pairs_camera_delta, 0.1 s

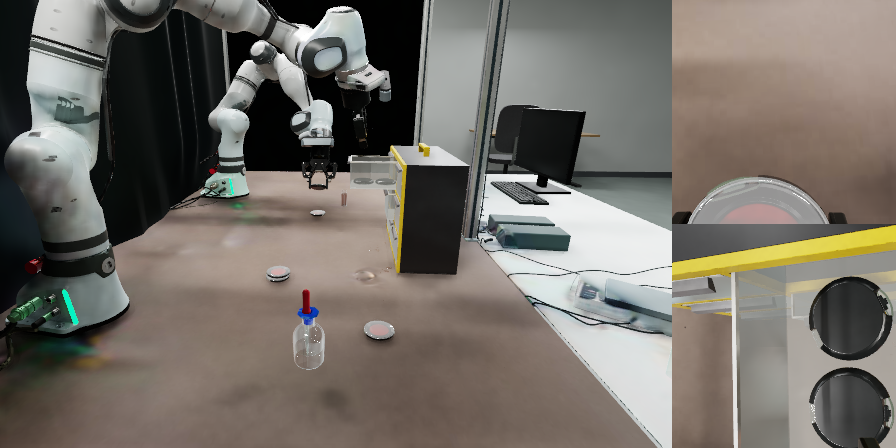R 82 -251 1112, 21 72 66, -5 68 -73, 80. L -69 -145 1458, -4 98 -18, -100 -3 7, 62. Camera 462, 1 -95 -32

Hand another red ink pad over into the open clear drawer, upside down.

R: position x=-30 y=+7 z=+2 rotation rx=+9.5 ry=+0.4 rz=-0.9 grip=-1 | L: position x=-2 y=-17 z=-32 rotation rx=-10.0 ry=-0.3 rz=+0.4 grip=-40
